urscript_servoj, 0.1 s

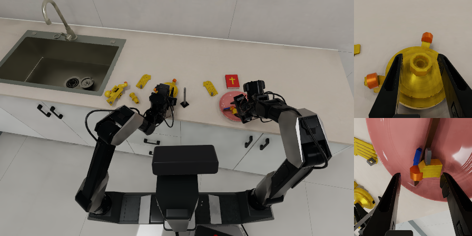R joints 10 99 -59 16 7 78, 361 -261 42, 53 20 -83, -76 -34 -56, 45. L joints -38 131 -62 -62 25 4, 484 41 51, 96 -24 -15, -25 -96 -11, 44. Camera -115 -7 798, 50 1 -87, -2 -100 -2
servoj([0.1710, 1.7222, -1.0308, 0.2875, 0.1137, 1.3591]) # right
rq_move(146) # right
servoj([-0.6569, 2.2875, -1.0865, -1.0790, 0.4386, 0.0780]) # left
rq_move(150) # left

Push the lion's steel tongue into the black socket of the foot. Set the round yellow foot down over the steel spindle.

servoj([0.1728, 1.7394, -1.0160, 0.2658, 0.1138, 1.3653]) # right
servoj([-0.6521, 2.3126, -1.0990, -1.0962, 0.4346, 0.0838]) # left
rq_move(147) # left
